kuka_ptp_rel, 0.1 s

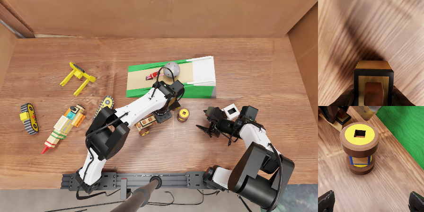R joints -28 88 35 -35 -57 -90, 257 -230 70, 44 70 -56, 87 -49 7, 70. L joints -46 128 99 -69 -2 12, 281 -31 35, -7 10 -99, -85 -52 1, 32. Camera 53 -33 850, 33 0 -95, -1 -100 0

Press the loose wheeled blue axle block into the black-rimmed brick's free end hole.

R: PTP_REL {A1 0.49, A2 -0.09, A3 -0.56, A4 1.89, A5 -0.08, A6 1.31}
R: GRIP(70.9)
L: GRIP(0.0)
